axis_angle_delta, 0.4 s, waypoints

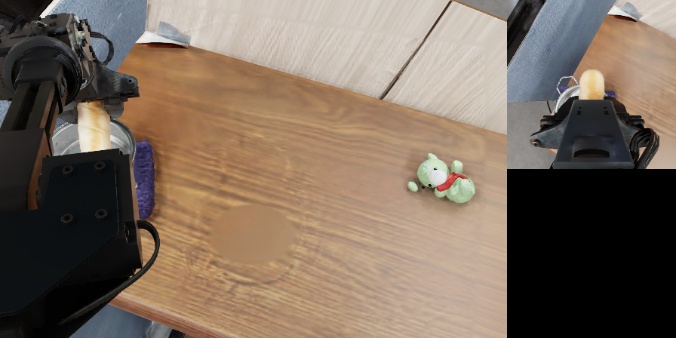R 308 207 104, 32 21 -93, 53 -85 -1, 31. Camera -2 -106 589, 52 23 -82, 40 -91 0

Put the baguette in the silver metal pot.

position: -0.5 0.9 -0.4; rotation: 0.18 -0.92 0.36 1.4; gripper: 0.0
